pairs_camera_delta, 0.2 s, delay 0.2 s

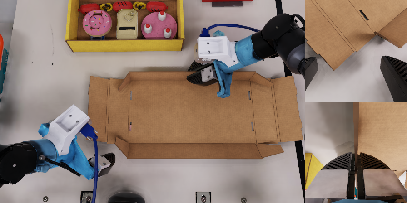R 104 -68 698, -61 25 75, 0 95 -32, 2. L -143 103 643, 41 2 91, 75 56 -35, 95. Camera 834, -1 -27 -96

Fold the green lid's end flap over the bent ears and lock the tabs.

R: grip=-2 | L: position x=+19 y=+12 z=+3 rotation rx=+0.6 ry=+7.8 rz=+6.1 grip=+1
